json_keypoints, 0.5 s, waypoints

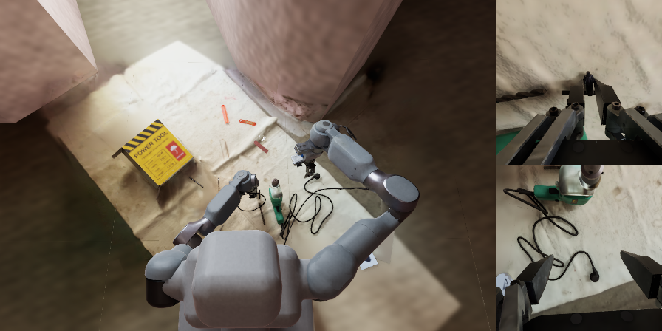R 438 -263 265, -21 12 -97, 93 33 -16, 79. L 381 -53 13, 0 -21 -98, 100 1 0, 13. Camera 73 -23 1539, 29 1 -96, -1 -100 -1
{"right": {"points": [463.6, -277.4, 381.1, 391.9, -279.4, 272.9, 484.2, -246.9, 256.6]}, "left": {"points": [381.0, -27.2, 130.4, 397.1, -52.4, 13.0, 364.2, -52.6, 13.2]}}

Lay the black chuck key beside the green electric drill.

{"right": {"points": [463.5, -277.4, 381.1, 391.6, -279.6, 272.9, 484.4, -246.9, 256.5]}, "left": {"points": [381.6, -28.1, 131.3, 406.8, -53.0, 14.0, 356.8, -53.4, 14.0]}}
